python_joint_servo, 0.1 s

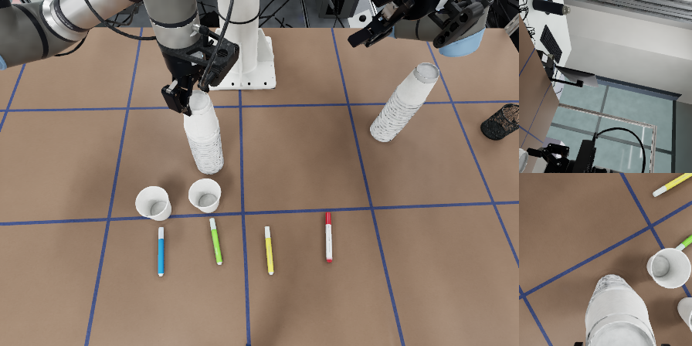R joints 40 -41 114 -125 116 -1, 429 -108 314, -1 1 -100, 86 -51 -1, 72. L joints -45 -97 -120 -179 -96 -132, 437 193 511, 48 -88 -6, 19 4 98, 87. Camera 840 -15 825, -41 7 -91, 6 100 5
right.servo_j([0.697, -0.718, 1.983, -2.176, 2.031, -0.019])
right.gripper.move(0.072)
left.servo_j([-0.779, -1.698, -2.088, -3.126, -1.676, -2.305])
left.gripper.move(0.087)

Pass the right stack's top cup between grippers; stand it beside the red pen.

right.servo_j([0.675, -0.752, 1.954, -2.109, 2.017, 0.000])
